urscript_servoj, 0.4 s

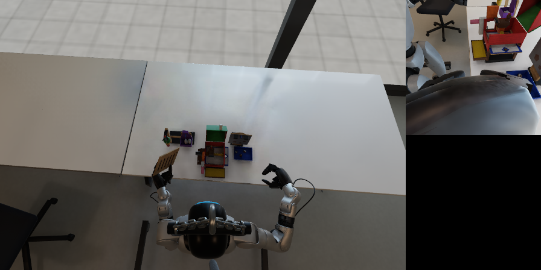R joints 12 -53 -32 -11 10 20 46, 238 -266 179, 10 87 -49, 99 -12 0, 21, tips -29 67 133, -28 92 125, -56 38 53. L joints 11 1 11 -41 -15 39 21, 284 176 172, 80 -56 21, 58 81 -7, 4, tips 27 78 124, 27 89 121, 58 42 50. Camera 26 15 1137, 40 1 -92, 3 -100 0
servoj([0.2021, -0.9302, -0.5570, -0.1945, 0.1771, 0.3512, 0.7961]) # right
rq_move(198) # right
set_thumb([-0.029, 0.067, 0.133]) # right
set_index([-0.028, 0.092, 0.125]) # right
set_middle([-0.056, 0.038, 0.053]) # right
servoj([0.1849, 0.0116, 0.1934, -0.7108, -0.2631, 0.6860, 0.3584]) # left
rq_move(244) # left
set_thumb([0.027, 0.078, 0.124]) # left
set_index([0.027, 0.089, 0.121]) # left
set_middle([0.058, 0.042, 0.050]) # left

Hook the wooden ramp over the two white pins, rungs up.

servoj([0.2075, -0.9567, -0.5879, -0.1640, 0.1871, 0.3656, 0.8214]) # right
rq_move(181) # right
set_index([-0.027, 0.091, 0.125]) # right
set_middle([-0.056, 0.039, 0.053]) # right
servoj([0.0533, -0.0168, 0.6834, -0.5080, -0.9408, 1.4045, 0.2039]) # left
rq_move(255) # left
set_thumb([0.027, 0.077, 0.125]) # left
set_index([0.027, 0.090, 0.121]) # left
